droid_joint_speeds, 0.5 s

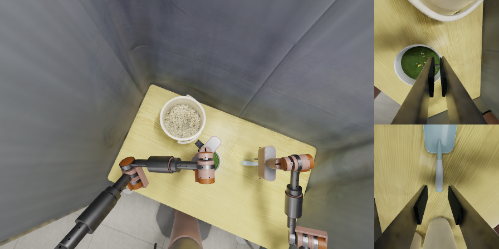R joints 149 -89 -117 -62 27 115 101, 528 -191 114, 0 1 -100, -96 -26 0, 31. L joints -136 -98 149 -89 -32 109 -137, 500 73 190, 15 -6 -99, 91 -37 16, 7. Camera 420 141 1117, 17 6 -98, 34 -94 0

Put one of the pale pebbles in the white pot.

[0.00, 0.00, 0.00, 0.00, 0.00, 0.00, 0.00, 0.61, 0.24, -0.04, 0.17, 0.07, 0.16, -0.24, 0.13, 0.95]
